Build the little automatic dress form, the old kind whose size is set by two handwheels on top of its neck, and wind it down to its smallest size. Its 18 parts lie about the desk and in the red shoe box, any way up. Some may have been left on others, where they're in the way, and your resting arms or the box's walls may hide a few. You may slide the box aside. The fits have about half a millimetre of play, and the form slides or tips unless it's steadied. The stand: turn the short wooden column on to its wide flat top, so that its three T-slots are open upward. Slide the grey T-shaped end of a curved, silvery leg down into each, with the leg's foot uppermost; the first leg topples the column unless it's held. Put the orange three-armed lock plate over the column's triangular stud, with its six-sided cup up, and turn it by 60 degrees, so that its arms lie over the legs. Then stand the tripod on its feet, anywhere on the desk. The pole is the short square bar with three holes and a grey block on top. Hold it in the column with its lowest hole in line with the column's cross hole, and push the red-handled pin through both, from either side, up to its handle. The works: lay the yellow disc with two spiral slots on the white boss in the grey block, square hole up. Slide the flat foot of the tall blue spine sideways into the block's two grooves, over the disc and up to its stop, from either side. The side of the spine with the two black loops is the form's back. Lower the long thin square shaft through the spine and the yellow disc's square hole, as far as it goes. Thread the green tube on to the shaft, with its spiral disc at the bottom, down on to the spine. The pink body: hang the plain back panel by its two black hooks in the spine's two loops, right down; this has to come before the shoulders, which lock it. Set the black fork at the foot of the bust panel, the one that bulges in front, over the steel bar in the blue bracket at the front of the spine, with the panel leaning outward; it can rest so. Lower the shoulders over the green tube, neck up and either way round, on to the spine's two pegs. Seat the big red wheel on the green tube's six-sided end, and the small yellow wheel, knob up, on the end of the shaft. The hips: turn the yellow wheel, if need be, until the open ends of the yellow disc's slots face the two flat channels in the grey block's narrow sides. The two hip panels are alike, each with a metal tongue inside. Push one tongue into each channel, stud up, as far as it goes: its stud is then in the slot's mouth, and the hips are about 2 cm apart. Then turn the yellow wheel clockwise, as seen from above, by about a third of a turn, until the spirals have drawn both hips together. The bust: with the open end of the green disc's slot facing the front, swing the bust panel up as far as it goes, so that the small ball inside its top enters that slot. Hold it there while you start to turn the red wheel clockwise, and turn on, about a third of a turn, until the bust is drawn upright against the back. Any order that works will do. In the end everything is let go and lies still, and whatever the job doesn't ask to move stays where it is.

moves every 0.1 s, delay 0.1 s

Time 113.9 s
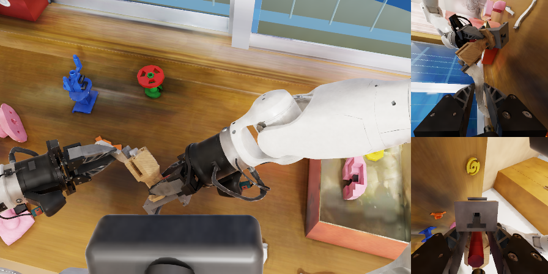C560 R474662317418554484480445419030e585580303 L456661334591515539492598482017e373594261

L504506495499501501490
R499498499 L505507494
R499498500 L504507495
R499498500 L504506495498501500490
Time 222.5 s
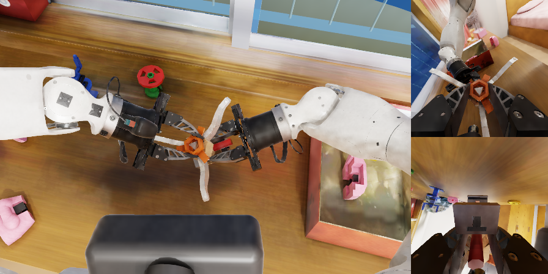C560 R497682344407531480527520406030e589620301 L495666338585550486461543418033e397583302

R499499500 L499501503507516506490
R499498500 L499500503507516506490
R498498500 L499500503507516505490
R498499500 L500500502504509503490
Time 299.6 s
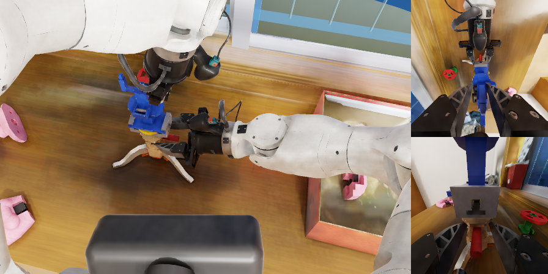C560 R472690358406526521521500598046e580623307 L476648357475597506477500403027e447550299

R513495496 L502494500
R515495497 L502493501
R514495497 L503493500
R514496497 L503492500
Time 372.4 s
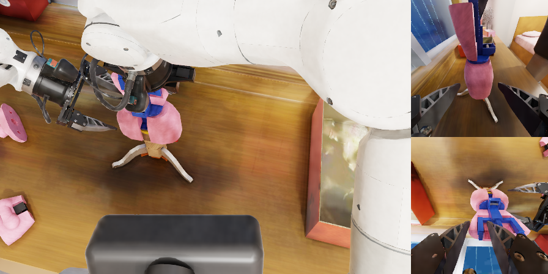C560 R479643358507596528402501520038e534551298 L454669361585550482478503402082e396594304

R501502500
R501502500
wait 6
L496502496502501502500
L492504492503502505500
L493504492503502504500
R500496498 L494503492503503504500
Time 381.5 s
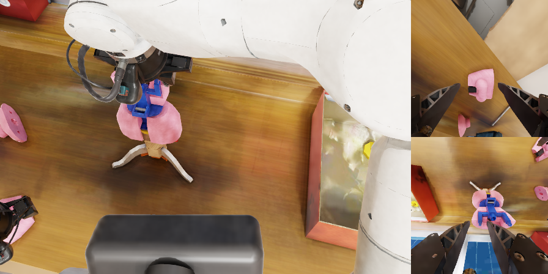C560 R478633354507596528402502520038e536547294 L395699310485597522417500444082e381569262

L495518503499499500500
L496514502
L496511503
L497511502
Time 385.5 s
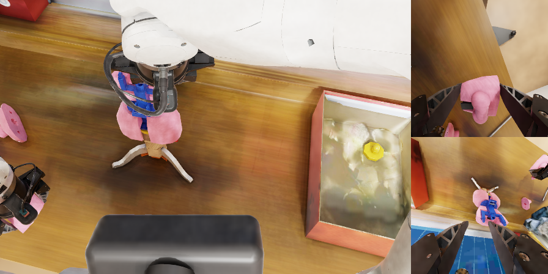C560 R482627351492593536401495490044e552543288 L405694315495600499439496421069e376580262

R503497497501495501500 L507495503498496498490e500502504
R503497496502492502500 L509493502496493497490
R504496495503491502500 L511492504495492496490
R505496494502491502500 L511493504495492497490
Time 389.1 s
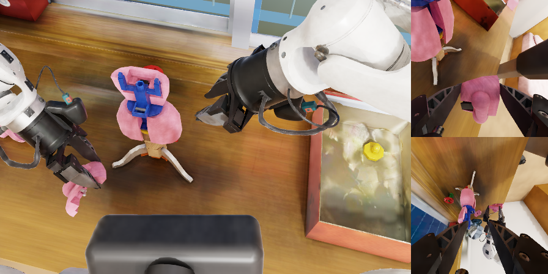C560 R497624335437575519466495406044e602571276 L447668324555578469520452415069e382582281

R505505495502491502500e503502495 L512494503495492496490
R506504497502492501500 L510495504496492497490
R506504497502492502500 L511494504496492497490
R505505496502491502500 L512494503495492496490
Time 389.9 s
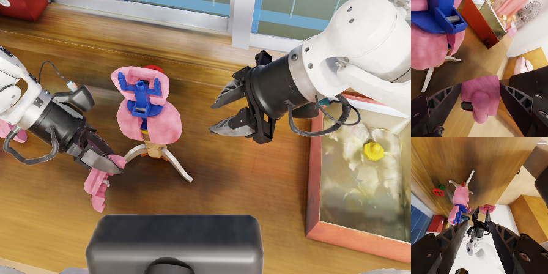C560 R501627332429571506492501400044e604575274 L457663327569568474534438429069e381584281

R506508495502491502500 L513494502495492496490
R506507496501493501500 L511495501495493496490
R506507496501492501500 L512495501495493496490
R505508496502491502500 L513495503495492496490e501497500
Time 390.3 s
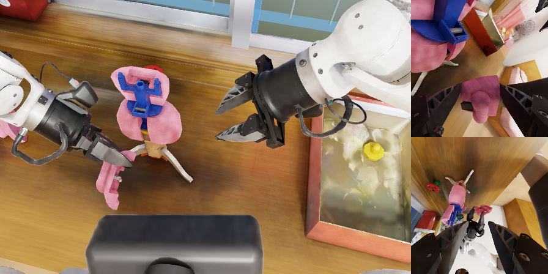C560 R503629330427569499505504400044e605577275 L462661329575562478538432438069e381585281

R506509496502491502500 L513494502495491496490e501495500
R505508496501492501500 L511495501496493498490
R505508496501492501500 L511495501496493497490
R506510495502491502500 L513494502495492496490
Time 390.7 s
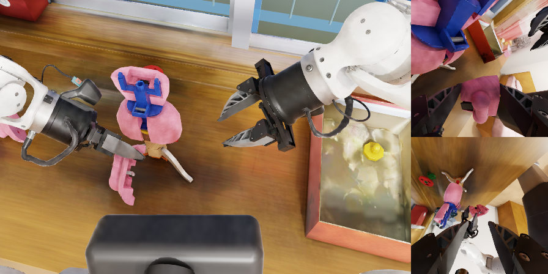C560 R505632328426567492518508402044e605579276 L467659330580557483542426448069e381585281

R506511495502491502500 L513494502495492496490
R505510496501492501500 L511495501496494497490
R505510496501492501500 L512495501496493496490
R506511495502491502500 L514494503495491496490e501496500
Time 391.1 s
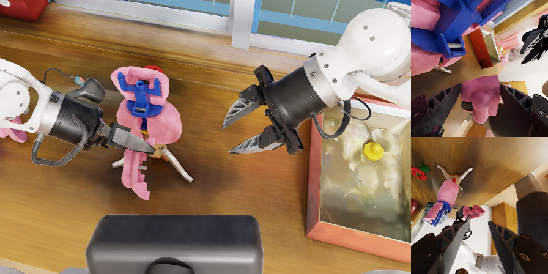C560 R507635326426565485530512405044e605580277 L472657331585552489544421458069e380585280

R506512494502490502500 L514495502494491496490e502495501
R505510495501492501500 L511496501496494497490
R503506498500496500500 L511496501496494497490
R501503499 L513495502495492496490
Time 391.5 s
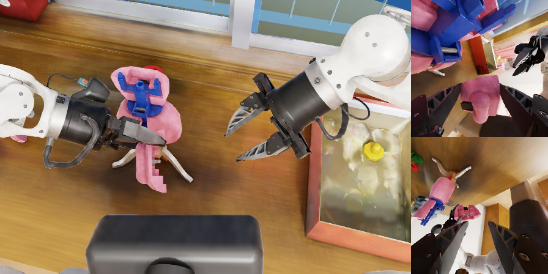C560 R509638324426564478541516410044e605581279 L477655333588547497544416469069e381584280

R500502499 L513495501495492496490
R500502499 L511496500496493497490
R500502499 L510496501496494497490
L510496501496495497490
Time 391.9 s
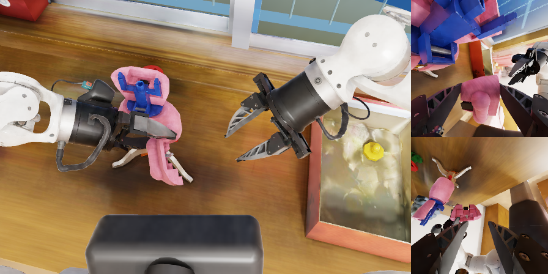C560 R509639324426564477541516410044e604581279 L481653334590543504543412480069e381584280

L509497501497495498490
L508497500497495498490
L507497500497496497490
L507498500498497498490
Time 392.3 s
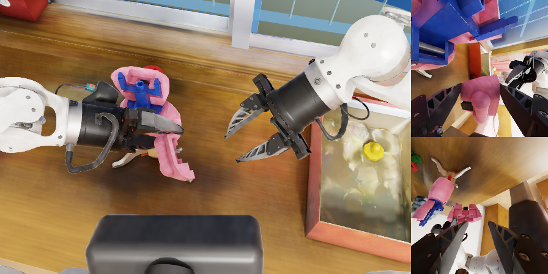C560 R509639324427564477541515410044e604581280 L485652335591541509541410488069e381584281

L506498500498497498490
L506498499498498498490
L505499500499497499490
L505498500499497499490
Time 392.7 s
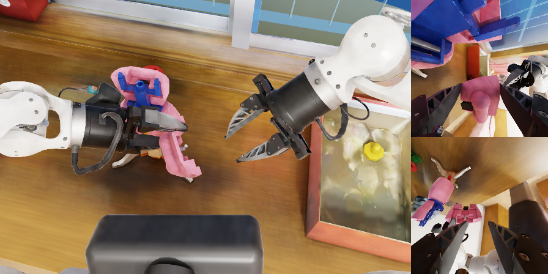C560 R509639324427564477541515410044e604581280 L487651336591539512540409492069e381584281

L505497499498498498490
L504498500498498498490
L504498500499498499490
L505498500499498499490
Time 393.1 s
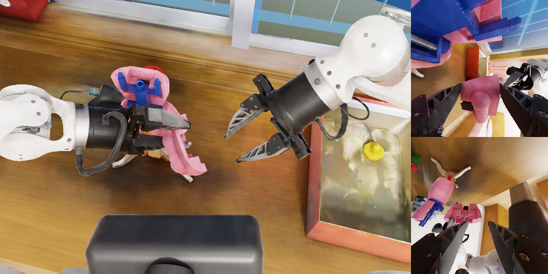C560 R509639324427564477541515410044e604581280 L488651336591538515539408496069e381584281

L505498500499498499490
L505499499498498499490
L505498499498498498490
L505498499499498498490
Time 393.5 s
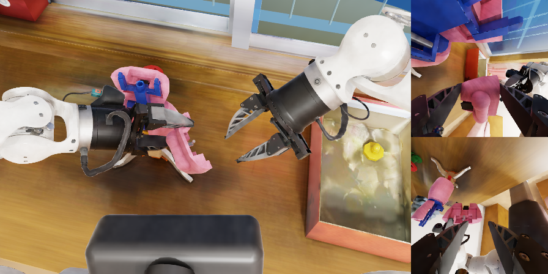C560 R509639324427564477541515410044e604581280 L490650337591537518537407499069e381584281

L505498500499498499490
L504498499
L502499499
hold
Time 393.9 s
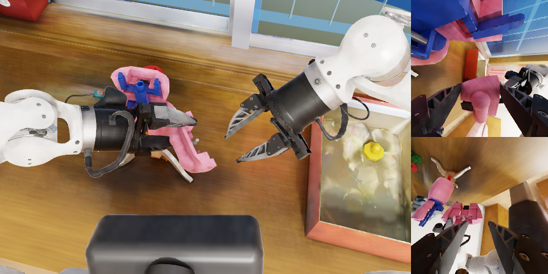C560 R509639324427564477541515410044e604581280 L491650337591536519537407501069e381584282

Le498504499
Le498504499
hold
hold
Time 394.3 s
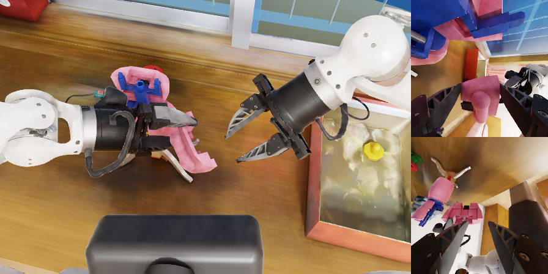C560 R509639324427564477541515410044e604581280 L491650337591536519537407501069e381585282

hold
R496503499500500500495
R492506498500500501495
R491507497
R492507497
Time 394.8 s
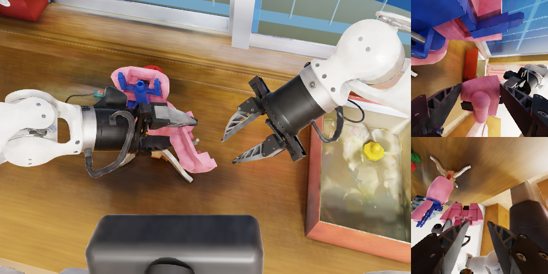C560 R507641324426563477541516410040e604581281 L491650337591536519536407501069e381585282

R492506497
R493506497501500501500
R494506498
R495504498
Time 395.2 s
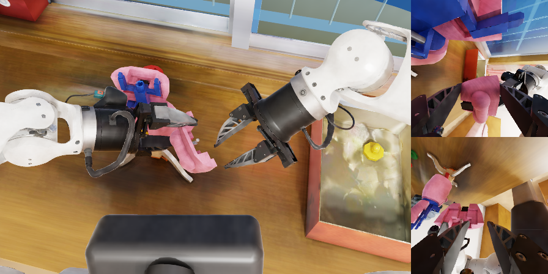C560 R504643323426563477541517411040e603581282 L491650337591536519536407501069e381585282

R495503499
R495503499
R496503499
R496503499
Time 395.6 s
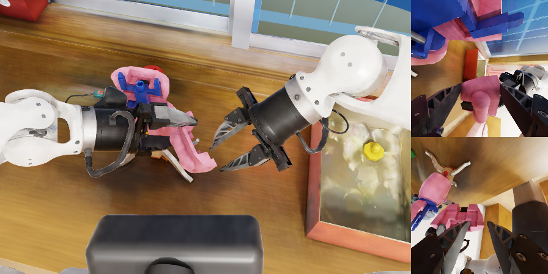C560 R502645322426563477542517411040e603581283 L491650337591536519536407501069e381585282

R496503499
R496503499
R497503500
R497502500
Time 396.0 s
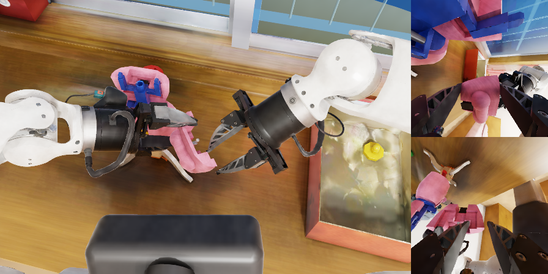C560 R501646321426563477542517411040e602581284 L491650337591536519536407501069e381585282

R497502500
R497501500
R497501500
R497502500
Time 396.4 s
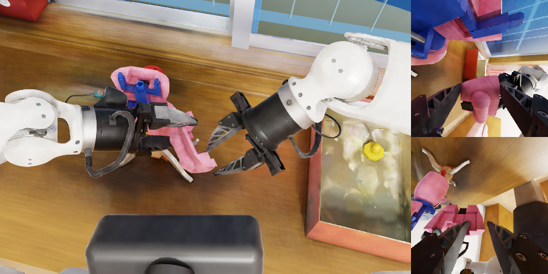C560 R500647321426563477542517411040e602581285 L491650337591536519536407501069e381585282

R497502499
R497502499
R496502500
R497502500
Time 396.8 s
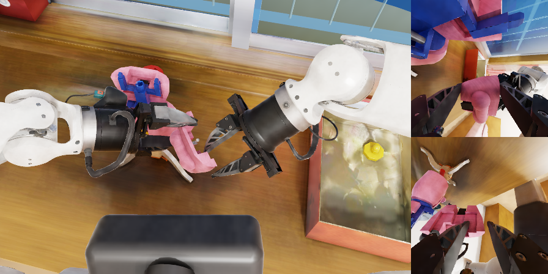C560 R499648321426563477542517411040e601581285 L491650337591536519536407501069e381585282

hold
hold
R499499501500501500460
R499499501500501500460
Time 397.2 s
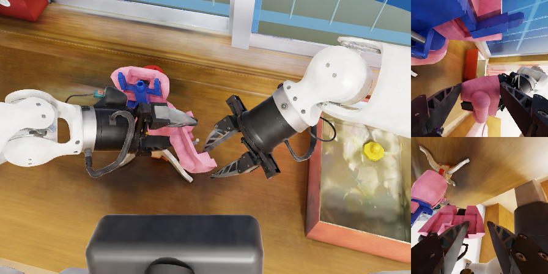C560 R498648321426563477541517411034e601581286 L491650337591536519536407501069e381585282

R500499500500500500472
R500499500500500500472
R500499500500500500472
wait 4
L500500500500499500514
L500500500500499500508
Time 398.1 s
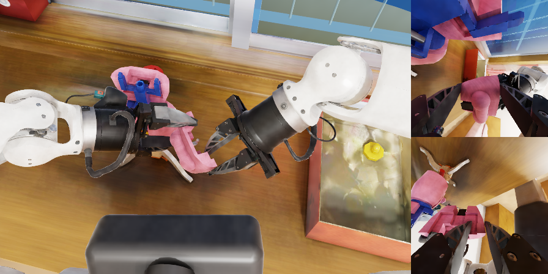C560 R498648321426563477541517410029e601581286 L491650337591536519536407501070e381585282

L500500500499500500506
hold
hold
hold
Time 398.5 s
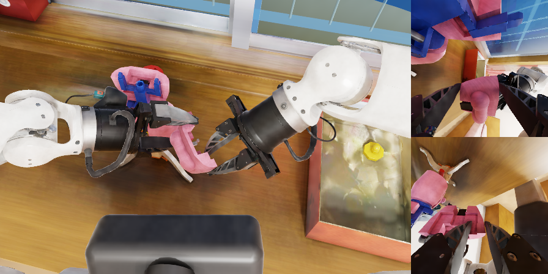C560 R498648321426563477541516410029e601581286 L491650337591536519536407502078e381585281

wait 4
L496499499
L493497498
L487495498
L485494496
L487494497
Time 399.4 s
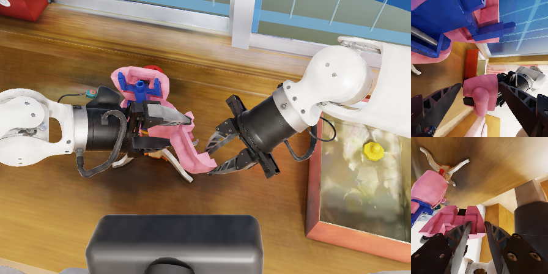C560 R498648321426563477541516410029e601581286 L487649336591536519537407502078e379586277

L490494497
L492496497
L493497498
L494497498
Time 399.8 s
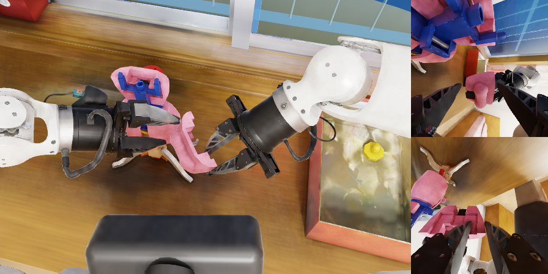C560 R498648321426563477541517410029e601581286 L483647335591536519536407502078e376590271

L494497498
L493497498
L494497498
L498498499
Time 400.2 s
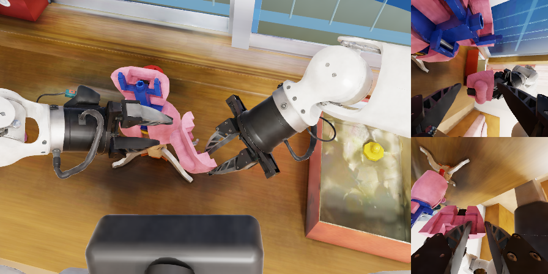C560 R498648321426563477541517410029e601581286 L480646335591536519536407502078e374592267

hold
hold
hold
R504491505502499499490
R509482509503498498490
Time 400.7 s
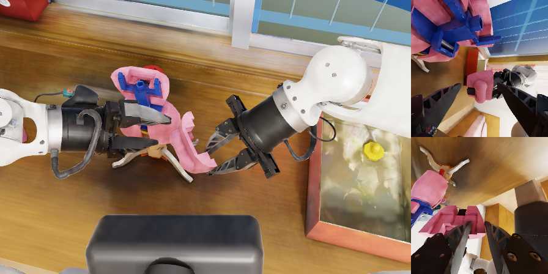C560 R499648321426563477542517411029e601581286 L480645334591536519536407502078e374593266

R516468518505497496490
R521459523506496495490
R521454527508496495490
R521455526508495494490
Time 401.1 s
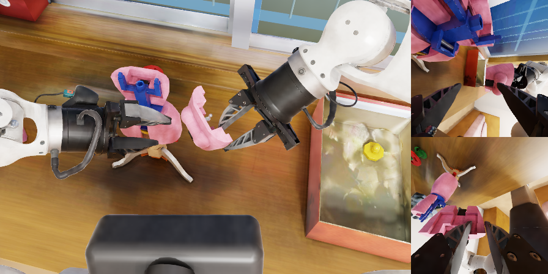C560 R506634327431569478548520414029e600576284 L480645334591536519536407502078e374593266

R520454526509494493490
R519454527510494493490
R517454528510492492490e475469506
R514455529511491491490e468467508
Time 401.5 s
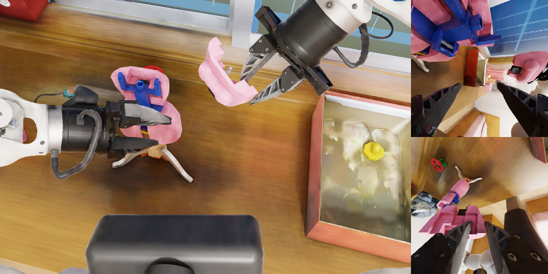C560 R514616337440578480558525422029e594567284 L480645334591536519536407502078e374593266

R509464527511491489490
R504471523511490489490
R496483517509490489490
R499492515509493487490e439461489
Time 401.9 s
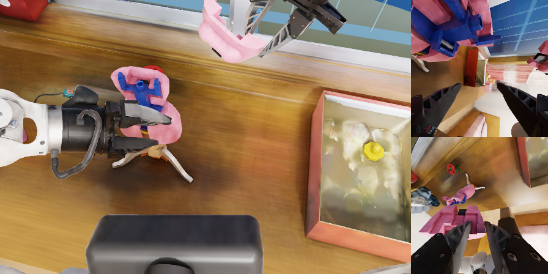C560 R515602346454587483573527438029e577552286 L480645334591536519536407502078e374593266

R499498511506494490490
R495502506504495492490
R492506503503496493490
R490507502503495494490
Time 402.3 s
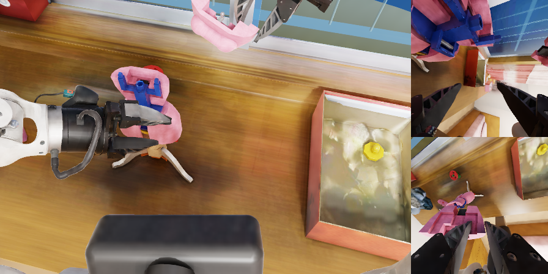C560 R513601349467593488582522447029e559542284 L480645334591536519536407502078e374593266

R489507501503494494490
R490506501503495495490
R490508500502496496490e495501503
R490510499501497497490e495501503
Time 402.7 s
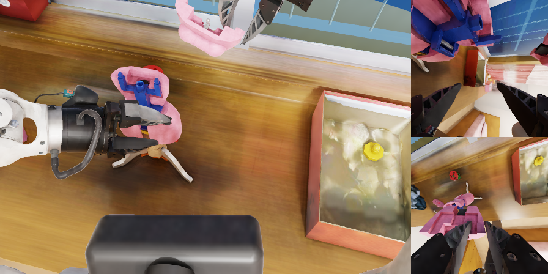C560 R509603350474596490587518454029e553541285 L480645334591536519536407502078e374593266

R488511498501497497490
R490511499502496496490
R490510498502496496490
R489510498501497496490
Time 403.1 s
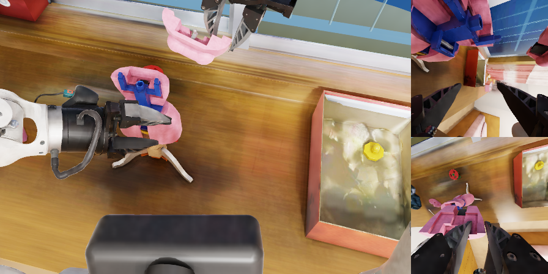C560 R504607350479597491590516459029e550541286 L480645334591536519536407502077e374593266

R489510498501497496490
R493508499501497497490
R494508499501498498490
R492510498501498498490
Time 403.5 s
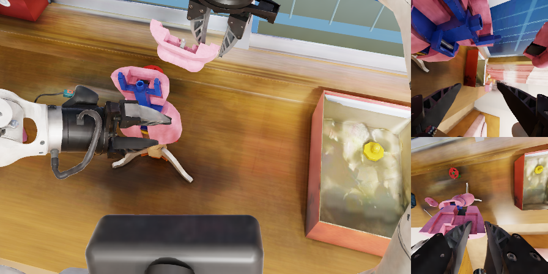C560 R500610349483598492592513463029e546541286 L480645334591536519536407502077e374593266

R490512497501497497490
R490511497501497496490
R490511497500498497490
R490512498500498497490e494503504
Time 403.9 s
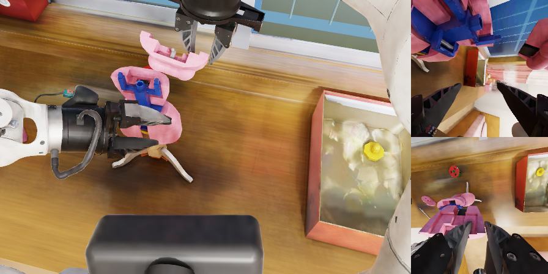C560 R496614348486599493594511466029e542541286 L480645334591536519536407502077e374593266

R491512498501498497490
R491510497501498498490
R492510497500498497490
R492511498501498497490
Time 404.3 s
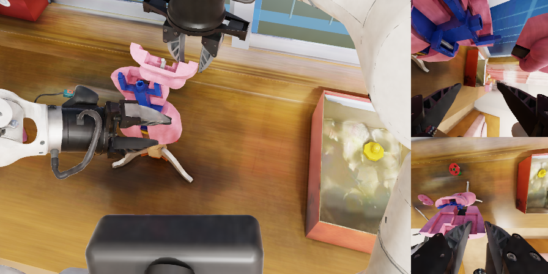C560 R492618347489599494595508469029e540542287 L480645334591536519536407502077e374593266

R491512498501498498490
R491512497500498498490
R491512497500498497490
R491512497501498497490
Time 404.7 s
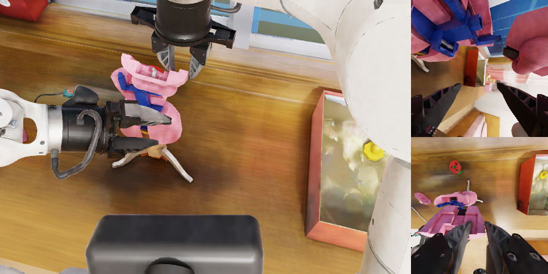C560 R488622346492600494596506472029e536542287 L480645334591536519536407502077e374593266

R490512497501498498490
R492510497500498498490
R493511497500498497490
R492511498501498497490
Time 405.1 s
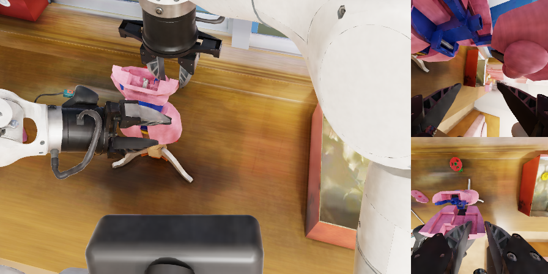C560 R484626345495600495597504475029e532543288 L480645334591536519536407502077e374593266

R492511498
R493510498500499498490
R494510498
R494509499500498498490e499505506
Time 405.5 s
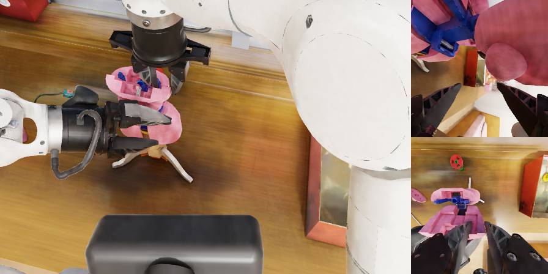C560 R481629344497600496597502477029e529544288 L480645334591536519536407502077e374593266

R495507500e501504507
R495506498
R497506499501499499490
R497506499
